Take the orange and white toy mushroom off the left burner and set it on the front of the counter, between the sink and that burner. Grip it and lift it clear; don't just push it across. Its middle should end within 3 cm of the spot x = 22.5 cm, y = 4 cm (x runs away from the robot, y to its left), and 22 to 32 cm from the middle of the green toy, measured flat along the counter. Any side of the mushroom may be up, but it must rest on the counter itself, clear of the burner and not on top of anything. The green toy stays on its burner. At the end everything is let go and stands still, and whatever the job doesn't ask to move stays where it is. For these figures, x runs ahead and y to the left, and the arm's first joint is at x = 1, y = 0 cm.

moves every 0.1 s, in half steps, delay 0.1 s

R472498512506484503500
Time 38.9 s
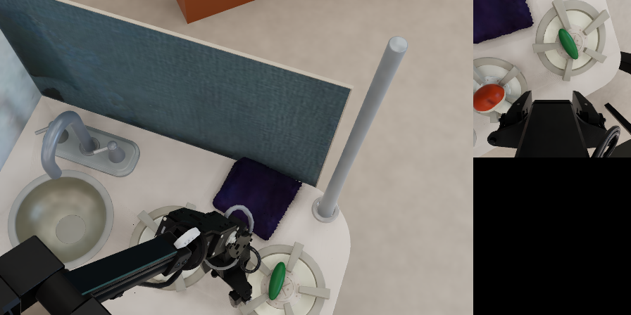C567 R500702286503599486437513576056

R450494524512474504500
R460494520510484502500
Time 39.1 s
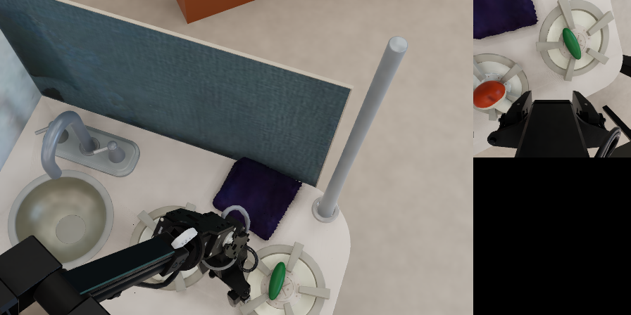C567 R499702287503599486434512574056

R462496520510484502500
R458498522510480504500
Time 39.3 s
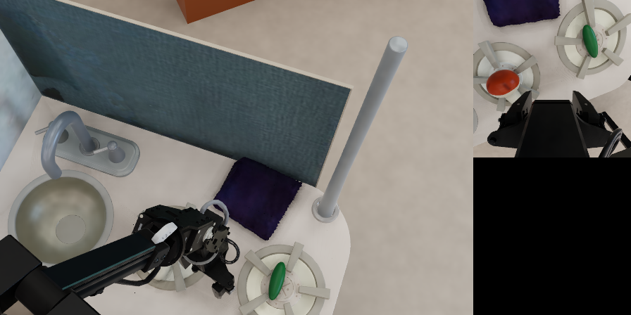C567 R493702289503599490426509566056

R458498520510482504500
R475496516508490501500
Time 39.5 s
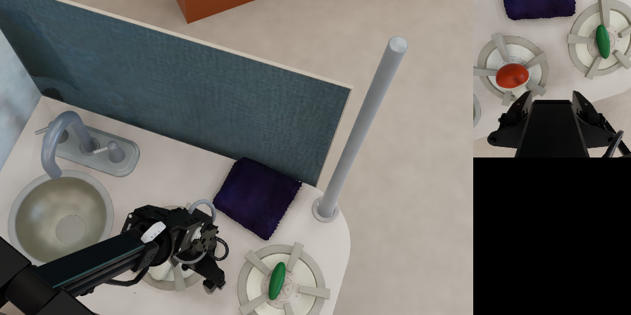C567 R489702291502600493420506560056

R482498513506494501500
R480500513508494501500
